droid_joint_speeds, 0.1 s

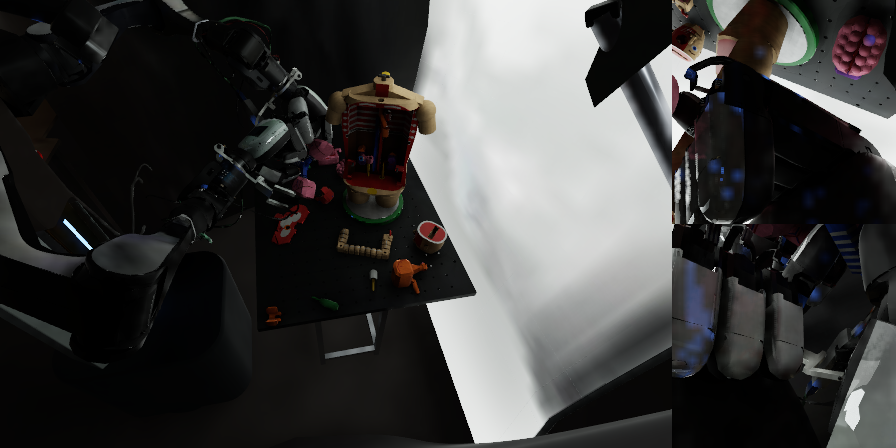R joints -36 -72 37 20 64 -127, 394 24 155, 21 64 -74, -54 -55 -64, 14, tips 52 98 72, 53 59 76, 28 80 14, 41 79 -2, 54 79 -14. L joints 4 -54 50 33 54 -69, 444 43 186, 43 -90 -2, 58 29 -76, 46, tips 38 -110 76, 38 -38 78, 23 -73 15, 37 -72 0, 52 -72 -12. Camera 352 -564 630, 14 64 -76, 97 -23 -2

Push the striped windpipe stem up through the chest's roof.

[0.00, 0.01, 0.01, -0.02, -0.01, 0.03, 1.00, 0.000, 0.000, 0.000, 0.000, 0.000, 0.000, 0.000, 0.000, 0.000, 0.000, 0.000, 0.000, 0.000, 0.000, 0.000, -0.04, 0.18, -0.05, -0.10, -0.04, 0.12, 0.41, -0.001, -0.009, 0.001, 0.000, 0.000, 0.000, 0.000, 0.000, 0.000, 0.000, 0.000, 0.000, 0.000, 0.000, 0.000]
